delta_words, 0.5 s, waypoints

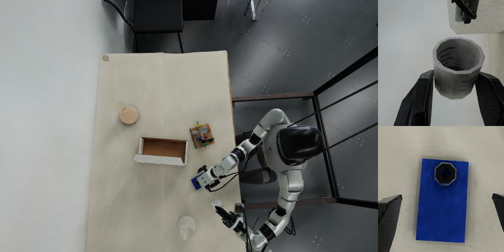R 71 1079 -1, -48 83 -30, -53 -1 85, 79. L 118 960 -119, -77 -7 64, -10 99 -1, 34. Camera 1143, 0 97 25, 100 0 0

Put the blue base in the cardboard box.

R down 28 near 5 tipaway 0 open 1 L up 3 away 3 tipnear 5 ccw 1 tipleft 7 close 14
